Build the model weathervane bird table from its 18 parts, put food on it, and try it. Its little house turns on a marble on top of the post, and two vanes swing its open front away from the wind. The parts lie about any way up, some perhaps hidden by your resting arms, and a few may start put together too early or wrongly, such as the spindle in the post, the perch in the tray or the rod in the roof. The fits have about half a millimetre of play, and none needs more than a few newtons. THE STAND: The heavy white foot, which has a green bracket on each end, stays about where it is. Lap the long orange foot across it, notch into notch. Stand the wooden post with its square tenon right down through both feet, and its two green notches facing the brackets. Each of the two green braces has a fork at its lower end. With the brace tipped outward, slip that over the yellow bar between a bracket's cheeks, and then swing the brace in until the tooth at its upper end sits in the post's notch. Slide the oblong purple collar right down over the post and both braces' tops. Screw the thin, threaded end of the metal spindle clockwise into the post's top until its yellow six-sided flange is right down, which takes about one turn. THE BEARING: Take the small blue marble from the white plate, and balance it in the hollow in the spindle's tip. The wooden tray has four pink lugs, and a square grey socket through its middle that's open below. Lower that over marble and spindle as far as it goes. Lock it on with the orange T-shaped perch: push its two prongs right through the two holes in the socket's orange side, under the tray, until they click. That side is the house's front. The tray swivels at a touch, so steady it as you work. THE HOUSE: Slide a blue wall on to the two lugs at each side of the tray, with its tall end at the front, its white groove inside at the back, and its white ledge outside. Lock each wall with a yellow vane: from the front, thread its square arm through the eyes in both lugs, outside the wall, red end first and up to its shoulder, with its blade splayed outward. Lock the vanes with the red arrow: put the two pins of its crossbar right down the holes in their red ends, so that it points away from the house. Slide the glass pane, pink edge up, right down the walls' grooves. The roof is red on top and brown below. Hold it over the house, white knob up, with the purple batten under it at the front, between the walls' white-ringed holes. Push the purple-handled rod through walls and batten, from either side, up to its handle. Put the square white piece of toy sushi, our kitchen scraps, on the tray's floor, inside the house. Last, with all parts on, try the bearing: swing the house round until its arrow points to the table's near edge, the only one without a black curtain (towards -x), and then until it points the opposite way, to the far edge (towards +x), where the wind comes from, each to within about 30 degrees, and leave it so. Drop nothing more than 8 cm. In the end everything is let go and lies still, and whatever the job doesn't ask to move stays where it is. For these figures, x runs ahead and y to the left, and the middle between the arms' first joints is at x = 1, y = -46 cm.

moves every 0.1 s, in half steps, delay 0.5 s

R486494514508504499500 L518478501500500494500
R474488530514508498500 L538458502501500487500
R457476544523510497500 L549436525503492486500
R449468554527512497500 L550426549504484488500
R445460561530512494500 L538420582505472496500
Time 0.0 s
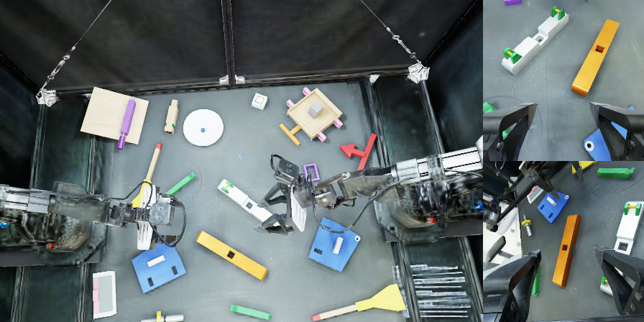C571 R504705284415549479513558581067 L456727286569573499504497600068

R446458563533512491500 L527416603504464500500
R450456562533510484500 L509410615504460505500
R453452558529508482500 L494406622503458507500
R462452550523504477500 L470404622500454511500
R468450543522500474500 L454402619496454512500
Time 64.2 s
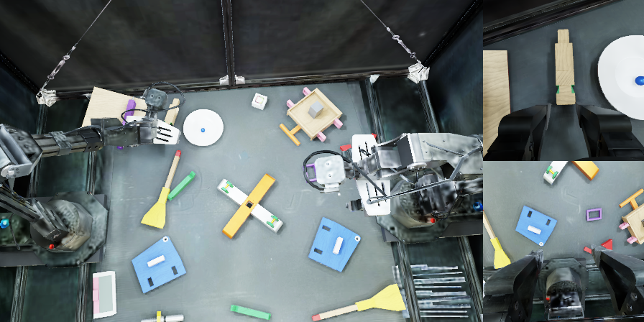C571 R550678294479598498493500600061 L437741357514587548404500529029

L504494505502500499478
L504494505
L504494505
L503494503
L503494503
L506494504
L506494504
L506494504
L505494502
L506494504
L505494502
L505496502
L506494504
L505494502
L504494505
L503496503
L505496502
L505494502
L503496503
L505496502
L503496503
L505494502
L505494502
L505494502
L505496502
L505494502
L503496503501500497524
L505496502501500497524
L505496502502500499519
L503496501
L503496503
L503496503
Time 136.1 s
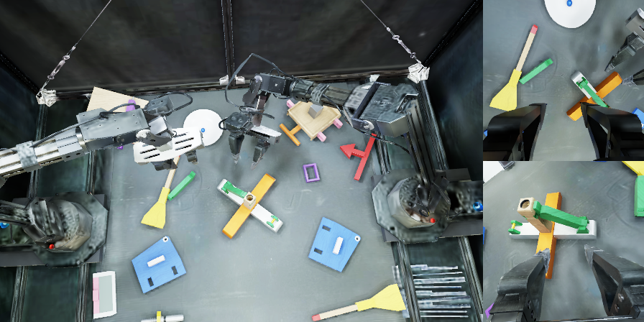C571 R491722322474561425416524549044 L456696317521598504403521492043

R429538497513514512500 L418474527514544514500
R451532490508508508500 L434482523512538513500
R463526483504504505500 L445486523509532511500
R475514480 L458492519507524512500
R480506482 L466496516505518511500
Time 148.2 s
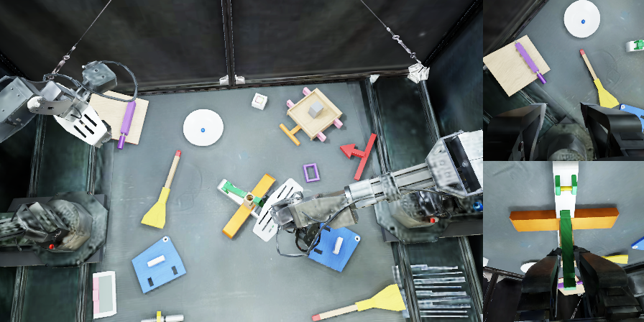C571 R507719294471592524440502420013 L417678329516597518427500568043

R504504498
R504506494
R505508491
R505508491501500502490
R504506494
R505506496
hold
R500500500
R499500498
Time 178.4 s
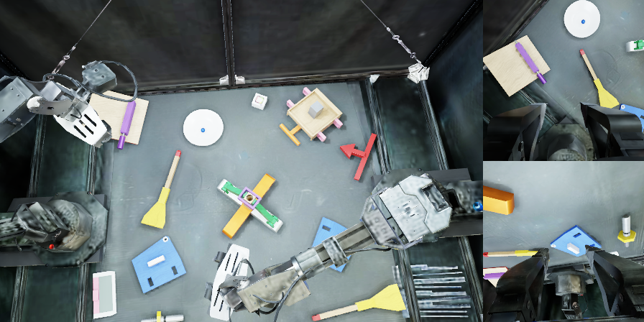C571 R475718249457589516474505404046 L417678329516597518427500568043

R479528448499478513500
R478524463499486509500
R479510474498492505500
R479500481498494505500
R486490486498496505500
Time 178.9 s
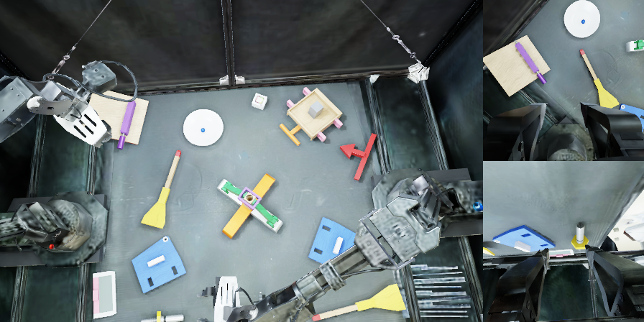C571 R468729231437578501501502400046 L417678329516597518427500568043

R488486492
R491482493
R492482492
R490482491
R491482493
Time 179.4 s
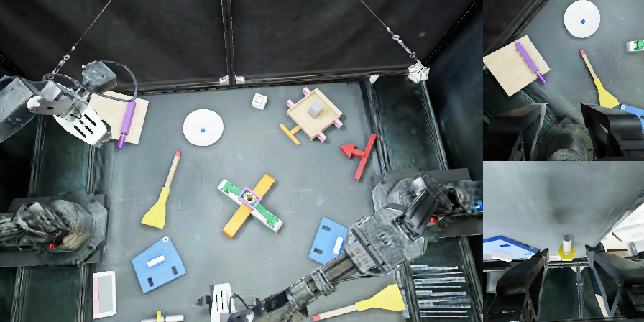C571 R465736227437577497506502400046 L417678329516597518427500568043

R491482495
R491482495
R491482495
R491480495
R491480495
R491482495
R491480495
R491482495
R492482492
R491482495
R491482495
R491480493
R492482492
R491482495
R491480495
R491480493
R491484495
R491482495
R491482495
R478488494
R468498491
R457510496
R452516498502498504500
R458518498
R465520499
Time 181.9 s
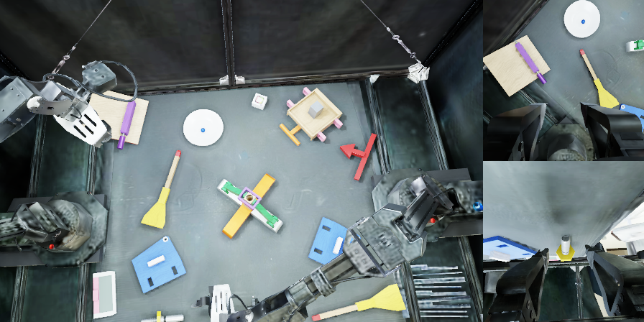C571 R464735226435576496507501400046 L417678329516597518427500568043

R476514499
R482510499
R485504500
R488500498
R491496499
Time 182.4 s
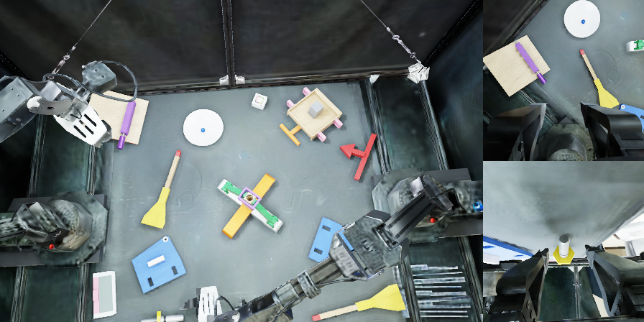C571 R456740225435576496508502400046 L417678329516597518427500568043

R494492502
R496492500
R494490502
R496494502
R496494502
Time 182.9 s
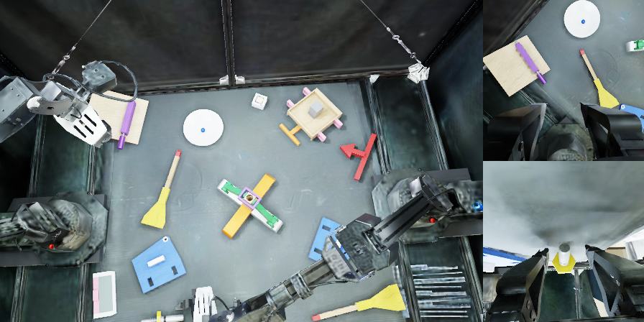C571 R454743225435576496508502400046 L417678329516597518427500568043

R496492502
R496490500
R496494502
R496492500
R496492500
R496490500
R496494502
R496494502
R496492502
R496492500
R496492500
R496494502
R496494502
R496492502
R496492502
R496490500
R496494502
R497492499
R496494502
R499496503498500501482
R500500504498502501482
R499498503500502500490
R502500504
R501496502500500500471
R499496503498500501471
R499498503500500500484
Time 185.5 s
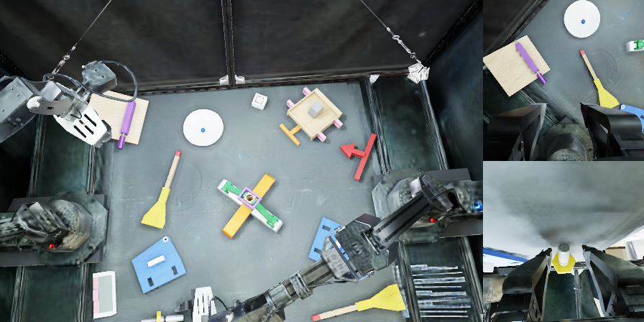C571 R453743225434575496508501400029 L417678329516597518427500568043

R499496503500500500484
R499494503500500500484
R499496503
R499498503
R498494501
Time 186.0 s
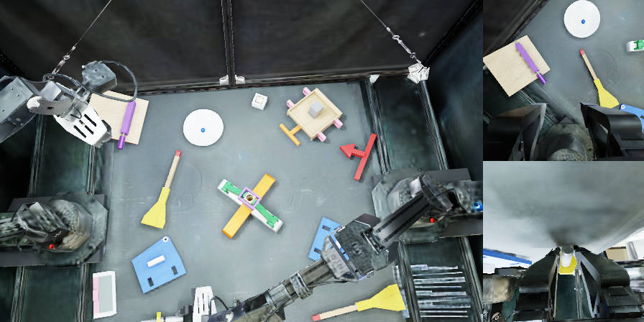C571 R454743225435576496508501400016 L417678329516597518427500568043

R497494503
R498494501
R500494500
R501496502
R498494501
R498496501
R498494501
R500494500
R499494503
R498494501
R499494503
R499494503
R498494501
R498494501
R498494501
R498494501
R498494501
R498494501
R499494503
R498494501
R499494503
R498494501
R498478501
R498460501
R503436514500506500490
R507412523498510501490
R520402559499526498490
R534406592500538496490
R544414616502548495490
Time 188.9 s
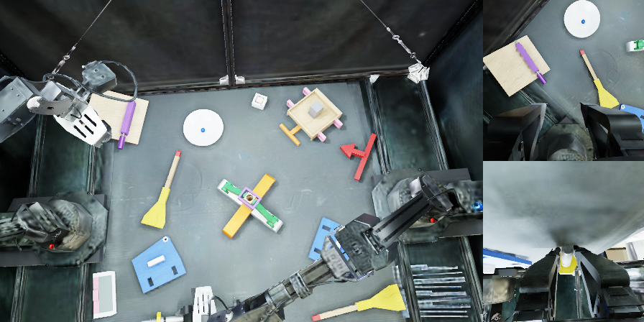C571 R454743225436577496508502400016 L417678329516597518427500568043

R547420630504552494490
R550420633506554493490
R553424629506554493490
R553426629505556496490 L516500502498496494523
R554426631506556498490 L533498502498492490523
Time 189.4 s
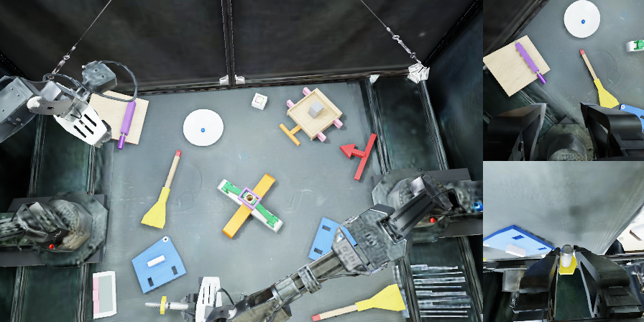C571 R460730239441580511487503401016 L417678329516597518427500568043

R556430631507558497490 L561498505493486483513
R556430631508558499490 L584494504490482476500
R559432632511558500490 L611492506485476469500
R558430630511558500490 L626490507484472466500
R556434626512556502490 L641486507478468463500
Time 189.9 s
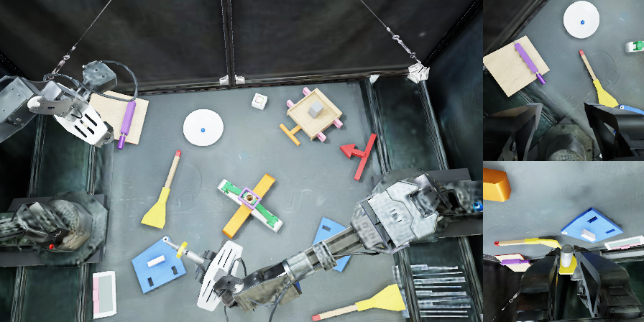C571 R471717266456582536447509416016 L419678330517597517425502566064

R554436621510554503490 L647484504475466461500
R550442605510550504490 L645484505472466464500
R543444595510544504490 L642482504470466465500
R536448576509536505490 L630482505470470469500
R530452568509532505490 L616484504471472473500
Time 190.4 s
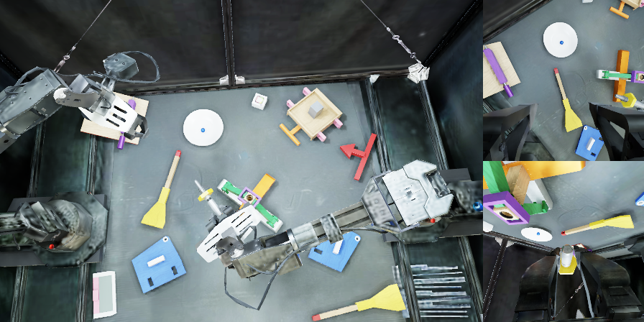C571 R483706294479580557416516447016 L442678331535593511416526547066

R524458553507526506490 L598484503476476478500
R520462544507522506490 L586486499479480481500
R512470530505514507490 L564496497488488486500
R509474522505510507490 L546504496496496491500
R503476514502506506490 L531504496
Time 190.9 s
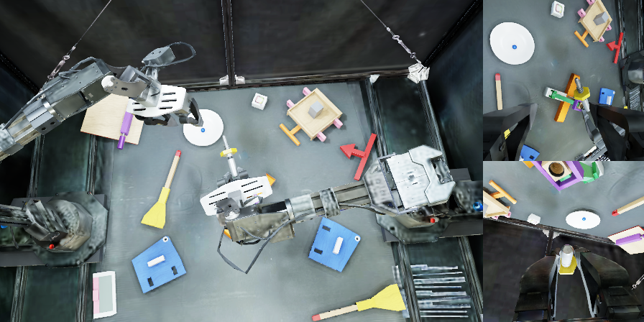C571 R492698313500575566404519478016 L471677333554584502416553514066

R504480509 L520500496
R500482506 L513492495
R500482504 L507490497
R500484504 L505488496
R502484504 L505486496
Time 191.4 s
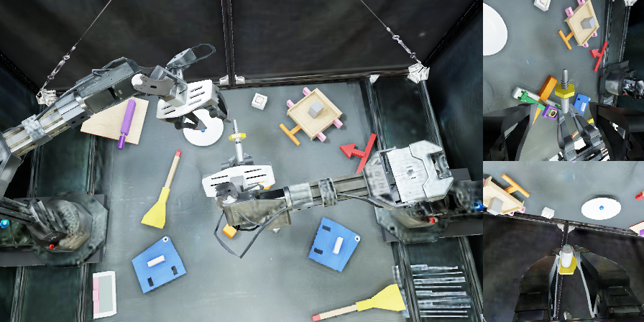C571 R495695319506573568402519488016 L483680333560580499420560501066

R502486504 L505486496
R502486504 L503486497
R502486504 L505484496
R502484504 L505486496
R502486504 L505486496
R502484504 L504486494
R502484504 L504486494
R502486504 L505484496
R502486504 L505484496
R500486504 L505486496
R502484504 L505486496
R502486504 L505484496
R502486504 L503486497
R502484504 L503488497
R500486504 L499490498
R500486504 L498492501
R502486504 L500494500
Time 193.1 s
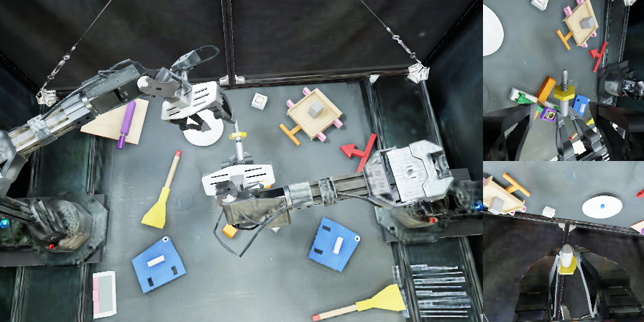C571 R495694319506573568402518488016 L485680333560580500420560501066

R502484504 L499492498
R502486504 L499492498
R500486504 L498492501
R502486504 L497494499
R502486504 L506508500
R500486504 L513520499501500497500
R502486504 L518538501500500496500
R502486504 L522556500501500497500
R502486504 L521558498
R500486504 L520552496
R502486504 L517540495
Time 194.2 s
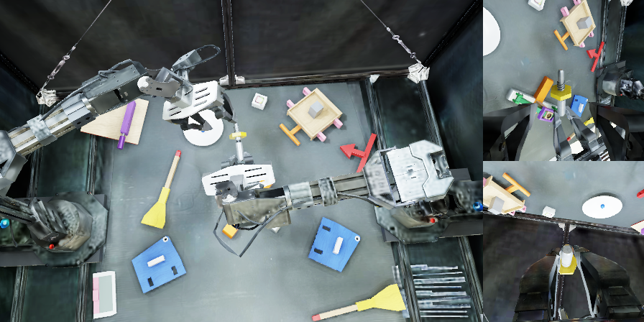C571 R495694319506573568402518488016 L486680333562578501422562501066

R502486504 L511532495
R502486504 L506524498
R502486504 L503520497
R502486504 L500516496
R502488504 L498512494
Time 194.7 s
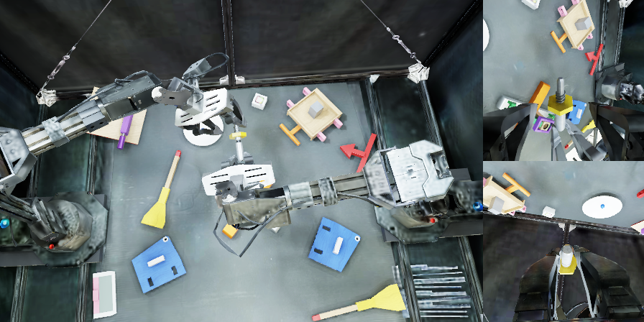C571 R495694319506573568402518488016 L492688333564577501423564501066

R502488504 L496510495
R502488504 L495512498
R501488502 L494510496
R502488504 L495510498
R502490504 L495510498
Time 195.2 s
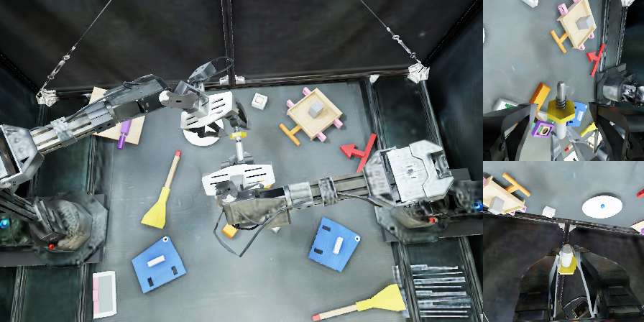C571 R495694319506573568402518489016 L493691333564577501423564501066

R500492504 L494510496
R500492504 L494512496
R502492504 L494510496
R501492502 L495510498
R501494502 L495510498
R501494502 L494508496
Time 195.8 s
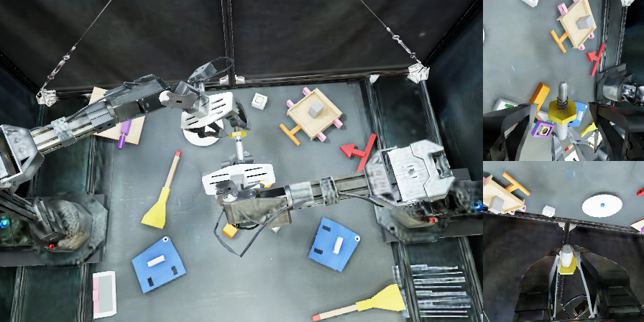C571 R495693319505573568402518489016 L494691333564577501423564500066

R499490503 L495512498
R499490503 L494510496
R502492504 L495508498
R502492504 L495510498
R499490503 L495510498
R499492503 L495510498
R501492502 L495510498
R501494502 L495510498
R499492503 L494510496
R501494502 L494510496
R501492502 L495508498
R501494502 L495510498
R501494502 L492512497502504504482
R501492502 L493512499502506506482
R501492502 L492512497500504506490
R502492504 L495510498500504504500
R499490503 L496504500501502502460
R499490503 L497502499501502502460
R502492504 L494504502502502504466
R502492504 L494506500502502504466
R502492504 L494506500502502504466
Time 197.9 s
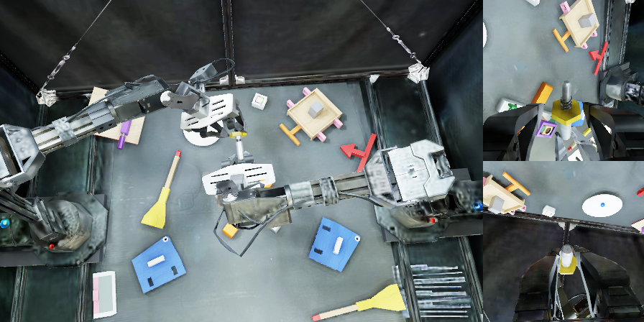C571 R495693319505573568402518489016 L493692333562578500422562502049

R503492503 L494506500
R501492502 L494506500
R501492502 L494504500
R503494501 L494504500
R502494504 L494506500
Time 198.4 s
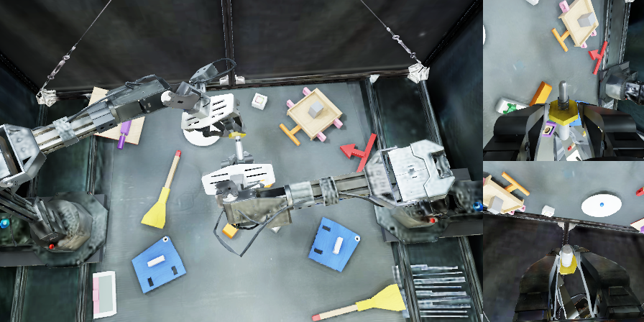C571 R495693319505574568402517488016 L493692333562578500422562502036

R501494502 L494504500
R503494501 L494508500
R502494504 L494506500
R502492504 L494508500
R503492503 L494508500
R502494504 L494508500
R502494504 L494506500
R502492504 L494506500
R502492504 L494504500
R503494503 L496504502
R503492503 L496504502
R501494502501500502532 L496504502
R501496502500500500532 L496504502
R503498501500500500525
R503498501500500500506
L503496501
L503496501
L502494499
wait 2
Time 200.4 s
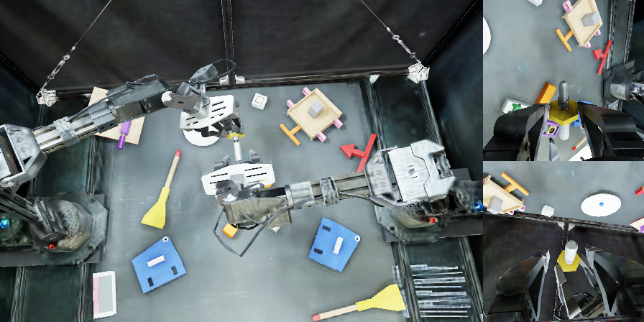C571 R495693319505573568402517489046 L492693333560580500420560504036

hold
hold
hold
hold
hold
R501488491
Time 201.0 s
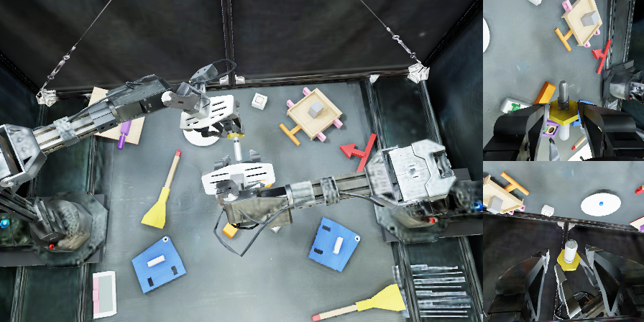C571 R495693319504574568402516489046 L493692333561579500421561503036

R498478479
R496456463
R494442444
R495432457488480492500
R497430477477462481500
R502430504473454483500 L492506492492498501490
R505428522471454488500 L481516486484496502490
R503442527475458493500 L470524474470496506490
R502452525481460495500 L461526468460494508490
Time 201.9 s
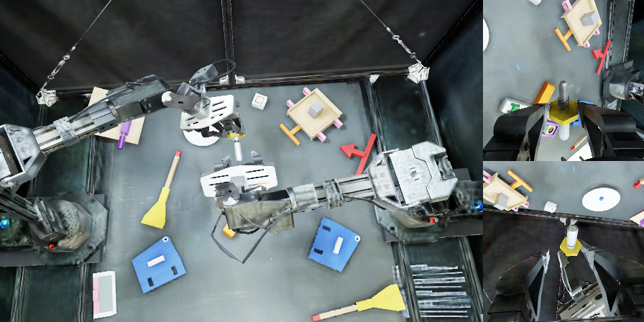C571 R495684313504575566403518486046 L493693333561579500421561503036

R497478519487472499500 L460528460445494508490
R493500516492482501500 L460528456436494507490
R494516511496492502500 L470522458427494506490
R495520509 L481518460420494505490
R494514502 L500504474418496501490
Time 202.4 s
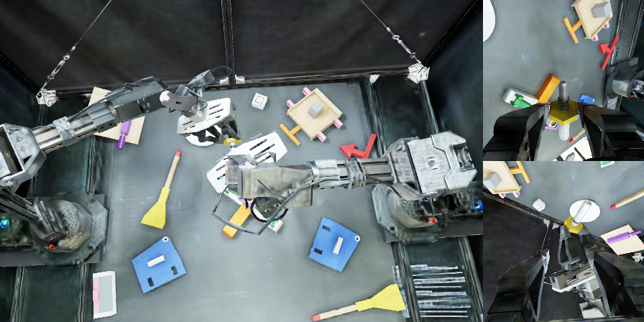C571 R497671317495586550417524450046 L488697329558580489419558492036

R496510500 L513492488419498499490
R497506499 L527478508428498493490
R497506499 L536468520435498490490
R499506498 L538464530445498488490
R498506501 L540464533452500487490
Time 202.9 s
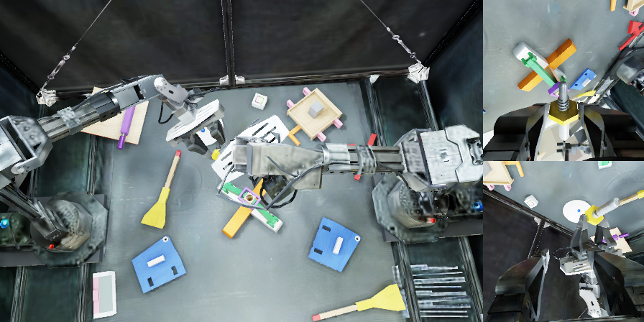C571 R496671320490588547421521443046 L482700321557566452418542462036

R497504499 L535470533459500489490
R499504498 L530472531466500490490
R497504499 L521478524477500490490
L516482517482500492490
R498504501 L507486512490500496490
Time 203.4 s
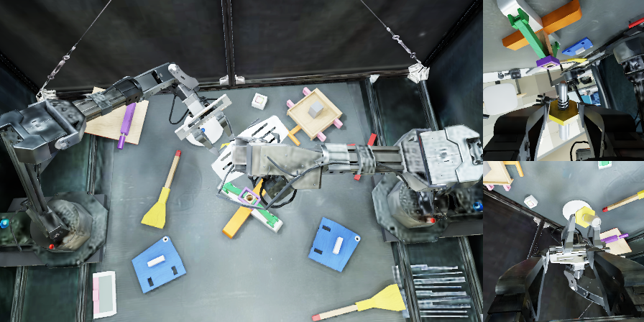C571 R496671320490588547421521443046 L489696324561535429420526445036

R497504499 L505490507493500499490
R497504499 L502492504
R497504499 L501492502
R497504499 L501492502
R498504501 L501492502
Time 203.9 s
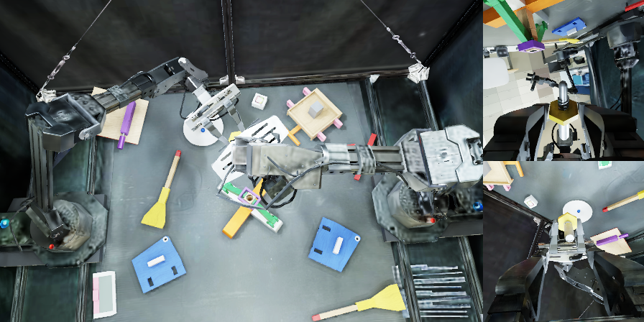C571 R496671320490588547421521443046 L494693329562521425422521441036

R497504499 L501492502
R497504499 L500492504
R498504501 L501492502
R497504499 L501492502
R497504499 L501492502
R498504501 L501492502
R497504499 L501492502
R497504499 L501492502
R497504499 L501492502
R497504499 L501492502
R497504499 L501496502
R497504499
R497504499
R497504499
R497504499
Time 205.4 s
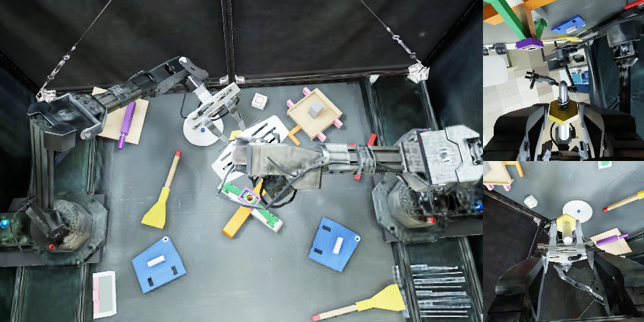C571 R496671320490588547421521443046 L494692329562519424422520441036

R497504499
R498504501
R499504498
R497504499
R495516504
R494524511498496501500
R492536516
R489538522497496503500
R491540519
R492536516
R494530511
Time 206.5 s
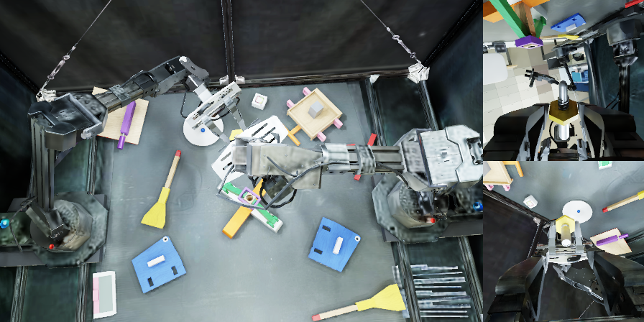C571 R496673321490588547421521442046 L494692329562519424422520441036

R494524507
R495518504
R497514503
R497512503
R498508501
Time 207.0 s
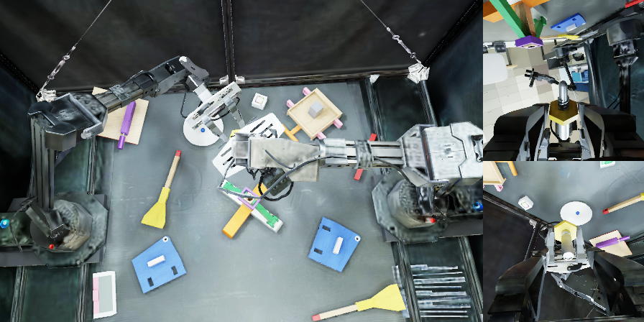C571 R494680325487588545422519441046 L494692329562519424422520441036

R497508499
R497508499
R497508499
R497508499
R497506499
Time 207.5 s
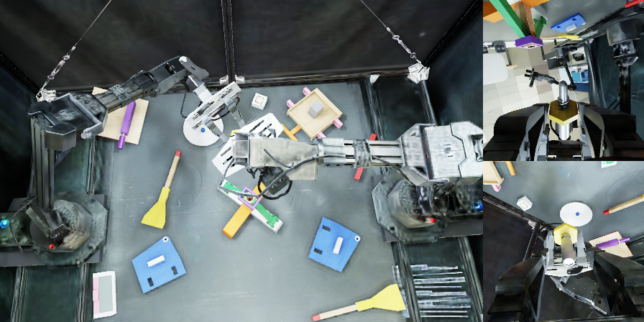C571 R494682326487588545422519441046 L494692329562519424422520441036

R497508499
R497506499
R497508499
R497508499
R497508499
R498506501
R498506501
R497506499
R498506501
R498508501
R500508500
R499506498
R497506499
R497506499
R498504501
R498506501
R498506501
R497506499
R497508499499500498481
R497508499500500500481
R497508499500500500489
R498508501
R498506501501500497472
R499504498499500498472
R497506497500500500485
R495504498500500500485
R497504499500500500485
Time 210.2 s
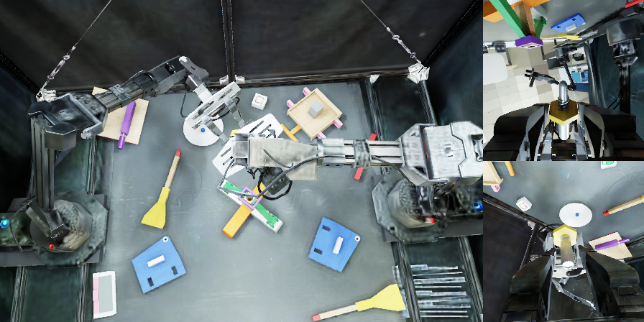C571 R494682325487588545422519440028 L494692329562519424422520441036

R497506499
R497504497
R497506499
R497504497
R497504497
R497504499
R497504497
R497504499
R497504497
R497504499
R497504499
hold
R498504501
R497504499
R497504499
R497504499
R498504501
R498504501
R498504501
R498504501
R497504499
R498504501
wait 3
R497504499 L500500500500500500532
R497504499 L500502500500500500532
L500504500500500500526
L500504500500500500507
L499506498
L499504498
L497504499
